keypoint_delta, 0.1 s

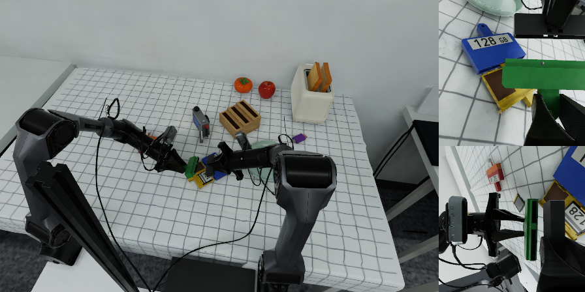R -17 673 458, -83 53 21, 45 83 -33, 14. L -122 703 466, 79 54 -27, -7 -37 -93, 20. Camera 766, 0 78 62, 100 -1 0

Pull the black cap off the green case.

R514491492529547500523521511 L500500500501508518498493481
